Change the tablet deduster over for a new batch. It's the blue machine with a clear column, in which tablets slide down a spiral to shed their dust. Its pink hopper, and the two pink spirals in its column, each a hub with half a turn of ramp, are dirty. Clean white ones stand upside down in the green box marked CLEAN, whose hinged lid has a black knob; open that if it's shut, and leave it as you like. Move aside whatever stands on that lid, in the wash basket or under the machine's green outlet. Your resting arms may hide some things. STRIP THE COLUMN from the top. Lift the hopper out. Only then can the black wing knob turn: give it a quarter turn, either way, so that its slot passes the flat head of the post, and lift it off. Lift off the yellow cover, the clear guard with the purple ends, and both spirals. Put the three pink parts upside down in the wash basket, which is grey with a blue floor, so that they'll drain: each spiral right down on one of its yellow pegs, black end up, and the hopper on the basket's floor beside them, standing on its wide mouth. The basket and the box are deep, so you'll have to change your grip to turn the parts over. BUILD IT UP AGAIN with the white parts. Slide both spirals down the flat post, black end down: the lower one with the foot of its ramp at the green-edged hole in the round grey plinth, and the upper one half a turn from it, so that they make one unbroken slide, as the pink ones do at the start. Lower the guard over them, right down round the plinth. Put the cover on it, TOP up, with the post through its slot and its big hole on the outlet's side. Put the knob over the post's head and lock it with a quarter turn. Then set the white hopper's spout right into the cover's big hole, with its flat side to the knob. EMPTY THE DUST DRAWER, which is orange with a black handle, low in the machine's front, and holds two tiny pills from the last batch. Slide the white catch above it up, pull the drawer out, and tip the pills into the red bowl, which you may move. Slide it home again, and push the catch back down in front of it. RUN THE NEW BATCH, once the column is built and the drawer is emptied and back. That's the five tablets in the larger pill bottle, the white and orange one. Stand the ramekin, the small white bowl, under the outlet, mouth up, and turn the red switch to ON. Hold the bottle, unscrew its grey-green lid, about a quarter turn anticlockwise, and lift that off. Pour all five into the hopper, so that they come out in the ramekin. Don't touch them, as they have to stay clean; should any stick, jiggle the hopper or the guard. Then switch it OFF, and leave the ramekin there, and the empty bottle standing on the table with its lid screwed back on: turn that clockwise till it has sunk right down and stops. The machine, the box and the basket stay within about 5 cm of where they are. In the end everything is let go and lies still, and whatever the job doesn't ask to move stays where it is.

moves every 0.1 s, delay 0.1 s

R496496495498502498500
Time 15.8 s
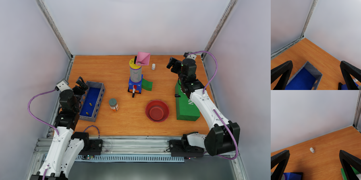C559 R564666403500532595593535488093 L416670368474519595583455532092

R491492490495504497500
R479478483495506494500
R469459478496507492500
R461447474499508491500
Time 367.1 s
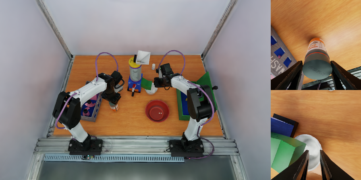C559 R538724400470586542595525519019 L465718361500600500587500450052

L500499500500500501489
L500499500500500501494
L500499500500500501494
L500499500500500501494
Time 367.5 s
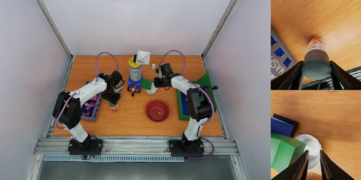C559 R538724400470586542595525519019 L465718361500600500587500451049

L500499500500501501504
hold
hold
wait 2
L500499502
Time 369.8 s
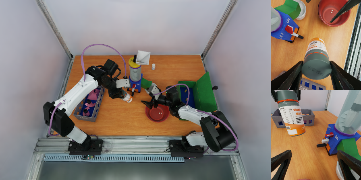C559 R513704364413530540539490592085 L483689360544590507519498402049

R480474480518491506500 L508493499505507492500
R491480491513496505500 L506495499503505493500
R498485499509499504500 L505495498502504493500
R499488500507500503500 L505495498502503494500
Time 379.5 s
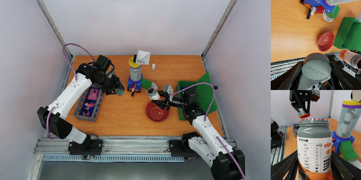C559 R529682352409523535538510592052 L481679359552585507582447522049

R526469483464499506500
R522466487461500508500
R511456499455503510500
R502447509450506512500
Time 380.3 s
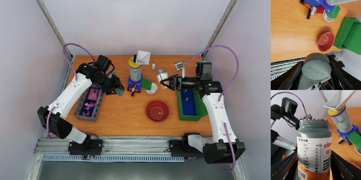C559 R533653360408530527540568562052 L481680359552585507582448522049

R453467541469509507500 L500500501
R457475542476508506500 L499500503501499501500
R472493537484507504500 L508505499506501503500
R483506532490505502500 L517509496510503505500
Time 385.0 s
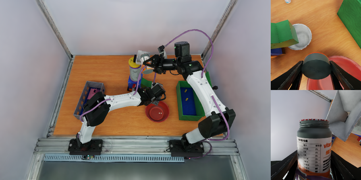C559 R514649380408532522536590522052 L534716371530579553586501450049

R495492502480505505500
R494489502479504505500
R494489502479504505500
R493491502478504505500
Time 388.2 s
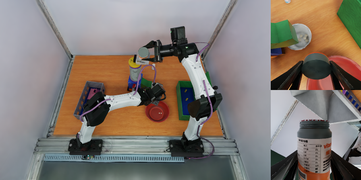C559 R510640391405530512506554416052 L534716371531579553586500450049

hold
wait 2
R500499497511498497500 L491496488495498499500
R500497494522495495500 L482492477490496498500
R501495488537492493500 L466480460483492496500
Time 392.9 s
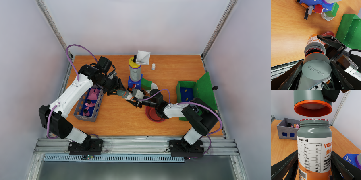C559 R489701362408517535530476592052 L482683360555584506582445516049

L498503503
L499501503
L499501503
L499501503
L499501503
L499501502
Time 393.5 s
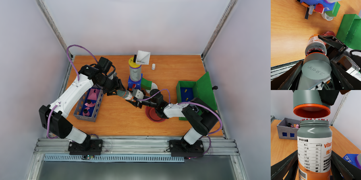C559 R489701362408517535530476592052 L482684360554584506582445516049

L499501502
hold
hold
hold
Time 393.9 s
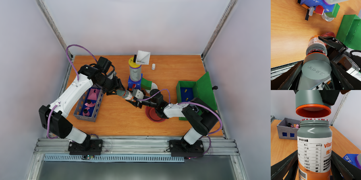C559 R489701362408517535530476592052 L481684361554584506582445515049

L502501499
hold
hold
hold
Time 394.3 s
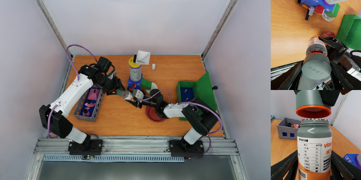C559 R489701362408517535530476592052 L481684361554584506582445515049

hold
L504504501501500499500
L507508503
L508511503503502500500
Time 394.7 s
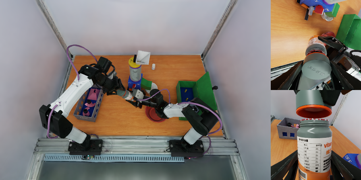C559 R489701362408517535530476592052 L482685361555583506582445515049

L508510504504504500500
L508509502506508501500
R500498500 L507509502508511501500
R500498500 L506508502510513502500
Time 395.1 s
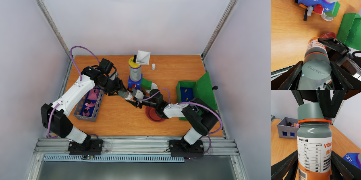C559 R489701362408518535530476592052 L484688361556583506582444510049

R500498500 L506507502511514502500
R500498500 L505507501511513502500
R500497500 L506508501510513502500
R499495501 L505506501508510502500
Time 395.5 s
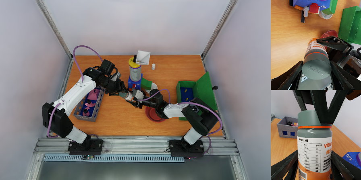C559 R490702362408519535530477592052 L485690362556583505583444497049

R498493501 L504503501506507502500
R498492501503499502500 L504503501504504501500
R498492501502499502500 L504503501503503501500
R498492501502499502500 L504503501503502501500
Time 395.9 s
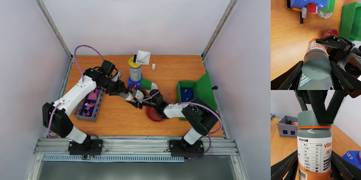C559 R490703362408520535530477592052 L485690361556583505583445491049

R498492501502499502500 L504503501503502501500
R498492501502499502500 L503503501502502501500
R498491501503499502500 L503501501
R498491501503499502500 L503501501
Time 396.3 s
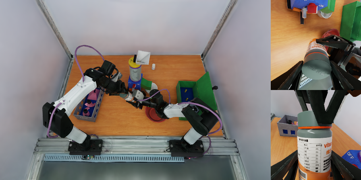C559 R490703362409520535530477593052 L485691362555583506583446489049

R498491501503499502500 L503501501
R498491501503499502500 L503501501507509501500
R498491501503499502500 L503501501512517501500
R498491501503499502500 L503501501519527502500
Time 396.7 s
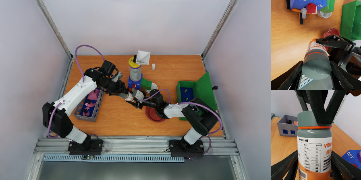C559 R490703362409520535530477593052 L485691362555583506583446485049

R497492500502499502500 L503501501524534503500
R497492500502499502500 L502501500526538504500
R497492500502499503500 L502501500528540504500
R497492500502500503500 L501501501528541504500
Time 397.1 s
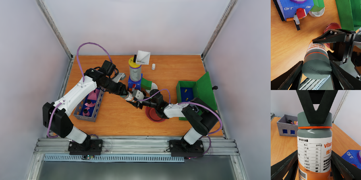C559 R490703362409521535530477593052 L485691362555583506575454452049

R497492500502500503500 L501501501529541504500
R497492500502500503500 L500502501529541504500
R498492500502500503500 L500502502529541505500
R498492500 L500502502529541505500
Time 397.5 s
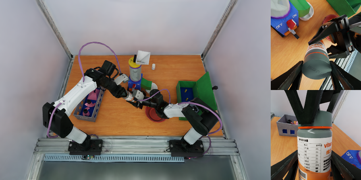C559 R490703362409520535530476592052 L486690361556583506551471419049

R497493500 L499503502529541505500
R498493499 L499503502525534505500
R498493499 L499503503520528504500
R498494499 L499504503513518504500
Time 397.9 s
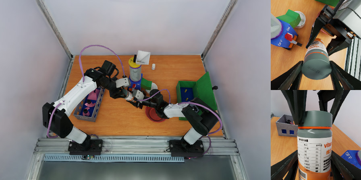C559 R490703363409520536531476592052 L486690361556583505519493402049

R498494499 L499504503509511503500
R498494499 L498504503505506503500
R498494499 L498504503504504503500
R498494499 L498504503503502503500
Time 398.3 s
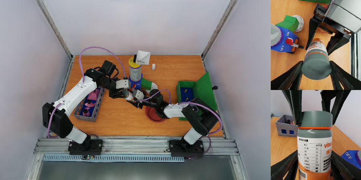C559 R490703363409520536531476592052 L486690361556582505508501400049

R498494499 L498504503503502503500
R498494499 L498504503502502503500
R498494499 L498504503502501503500
R498494499501499502533 L498504503502501503500
R498494499501499502533 L498504503502501503500
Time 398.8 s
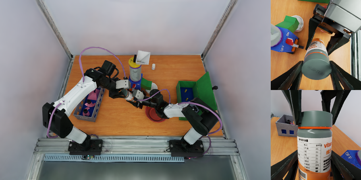C559 R490702363408519535531476592056 L486690361556582505507501400049

R500498500501500500525 L498504503502501502500
R511529506494505491500 L497500501
R514548509490507486500 L497497500
R513550508489507485500 L498496499
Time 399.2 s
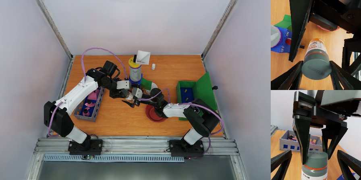C559 R485688360405502530528470591084 L487692362554584506505504400049

R512549506489506486500 L498496499
R510544505490505487500 L499496498
R506535503492503489500 L499496498
R515523498494502491500 L498497497499499500500
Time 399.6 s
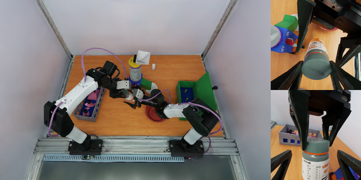C559 R488696361406510533530474592084 L486692362554584506505504400049

R525511494495502494500 L498498496
R534501489494510499494 L491487492496496502500
R537486485494516504494 L484476488494493504500
R519481487493523509489 L474466487487480506500
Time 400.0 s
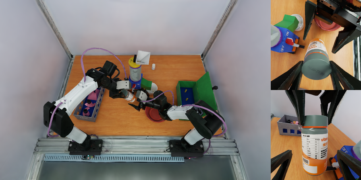C559 R496702361410519539535476591081 L486691361554584505505502400049

R502484493490528512489 L467458490483467507500
R488492498487531515489 L464466493479457507500
R488496504486534517489 L465479493475451508500
R493496512487538522489 L467492495473448508500
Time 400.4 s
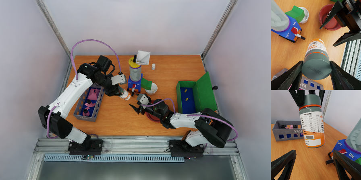C559 R497700355419517557555485582067 L479681360548587508531492405049

R494490516488541527489 L469497499473447508500
R494485521491543534489 L471501504475445508500
R494481523493545540489 L472505508476444508500
R498484526495545543489 L474512512477444508500
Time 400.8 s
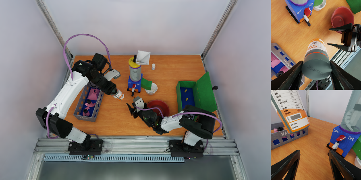C559 R493706357442517579581501559051 L470679360538592509571477433049

R503489526496544545489 L475515514478443509500
R507493529498542546491 L476518517480443509500
R510498530500540547495 L477519519482442509500
R512504532502538546500 L477523521484441509500
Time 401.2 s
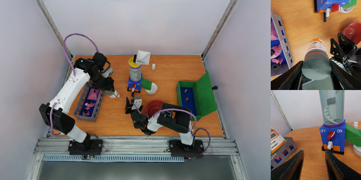C559 R493709366475506597593529522038 L464683363527596507595475481049

R515509535503536545500 L478525523486441509500
R515508533504530538500 L480529527488441510500
R513507530504524530500 L481534531490441510500
R508501517503515521500 L483539535492442510500
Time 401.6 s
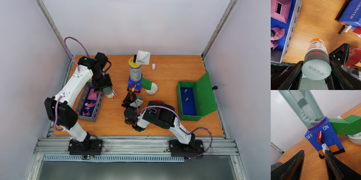C559 R496714376508500600580559493037 L459691368516599504592484534049

R501497507502507514500 L483542537494442511500
R497495501502502509500 L486543532496453510500
R494495501501500505500 L489543527497463508500
R493495501501500504500 L491542518499477506500
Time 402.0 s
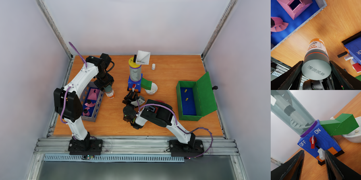C559 R498715379518500598572568487037 L457703377506600502567495574049

R493495501501499504500 L492542510499486505500
R493496501 L492536505499492504500
R495498500 L493528504499495504500
R496499500 L493523504499496504500
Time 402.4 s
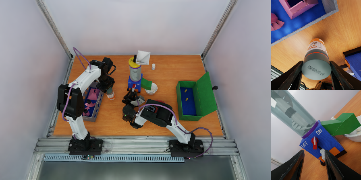C559 R498714379518500598569571487037 L456713379504600501557497582049

R497500499 L493521502498496504500
R497499500 L492518500498497504500
R498499500 L492514499497497504500
L492511500498497504500
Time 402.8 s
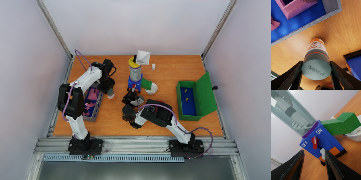C559 R497714379518500598569571487037 L456716379504600502557496582049

L493508500498497504500
L492508500497497504500
L492509499497497504500
L493508498497498504500
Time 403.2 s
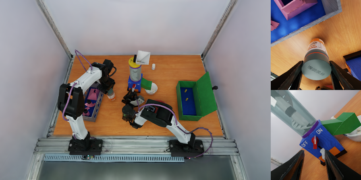C559 R497714379518500598569571487037 L456717380503600502556496583049

L495505498498499503500
L496503498498499502500
L496503498
L496503498
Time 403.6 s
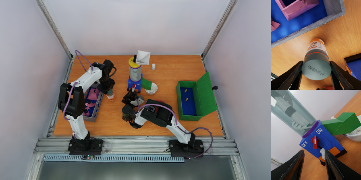C559 R497714379518500598569571487037 L455718380502600502555497584049

L496503498
R500500507500500499500 L496503499499500502526
R501501514500499497500 L496503499499500502526
R501501521500499496500 L497502499499500501519
